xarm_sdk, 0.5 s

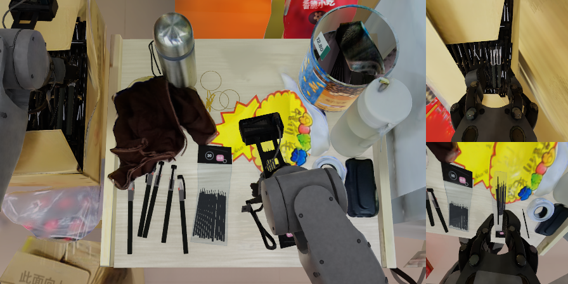R 362 -56 54, 26 5 -96, 22 -97 1, 18. L 541 321 113, 26 -1 -96, -3 -100 0, 41. Camera 226 52 977, 22 0 -98, 0 -100 0
right.set_servo_cartesian([361.6, -56.4, 54.2, 179.6, -15.2, 13.0])
right.set_gripper_position(126)
left.set_servo_cartesian([541.0, 320.7, 113.4, 179.9, -15.3, -1.5])
left.set_gripper_position(290)

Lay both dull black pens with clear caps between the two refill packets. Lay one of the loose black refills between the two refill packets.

right.set_servo_cartesian([368.9, -55.1, 21.9, 179.5, -15.2, 13.1])
right.set_gripper_position(118)
left.set_servo_cartesian([548.2, 322.7, 66.0, 180.0, -15.1, -0.7])
left.set_gripper_position(287)
